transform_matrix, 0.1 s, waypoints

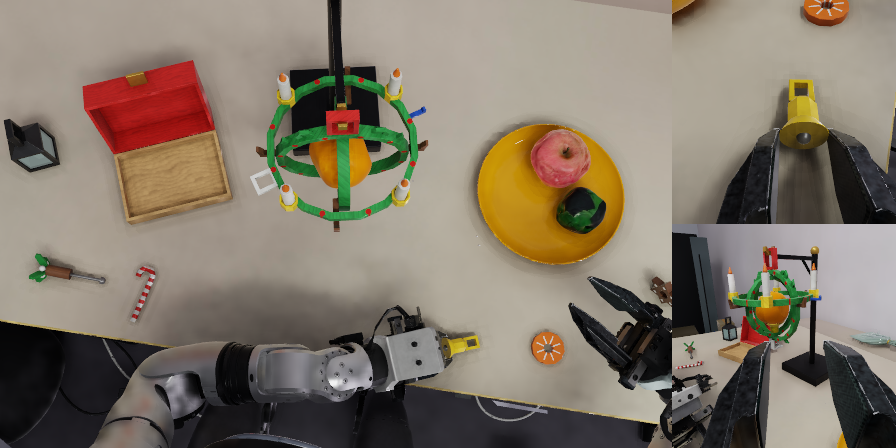R 258 -242 212, 44 86 26, 89 -46 -1, 30. L 198 -139 20, 34 -78 -53, -92 -39 -1, 26. Camera 136 -17 828, 23 5 -97, 19 -98 0
right matrix: -0.113 0.889 0.443 0.258 -0.236 -0.457 0.857 -0.242 0.965 -0.008 0.262 0.212; gripper: 0.030
left matrix: 0.195 -0.920 0.341 0.198 -0.489 -0.392 -0.779 -0.139 0.850 -0.015 -0.526 0.020; gripper: 0.026

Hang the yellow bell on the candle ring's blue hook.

right matrix: -0.116 0.888 0.446 0.258 -0.238 -0.461 0.855 -0.242 0.964 -0.007 0.265 0.212
left matrix: 0.201 -0.921 0.334 0.196 -0.485 -0.390 -0.783 -0.138 0.851 -0.005 -0.525 0.045; gripper: 0.000
